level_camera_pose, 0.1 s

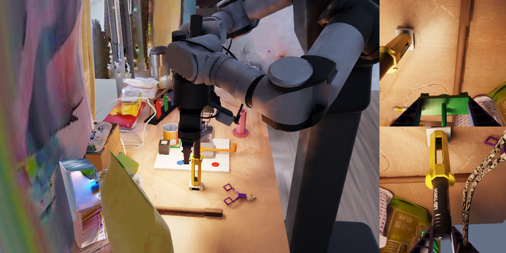R 19 577 942, -6 87 -49, 99 0 -11, 20. L -8 590 860, 0 100 0, -2 0 -100, 48. Camera 759, 0 51 86, 100 0 0
R505644485494587451599500489020 L498648465500600500498500400048

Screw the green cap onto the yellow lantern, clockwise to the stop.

R505651486494587451599500489000 L498648465500600500498500400005
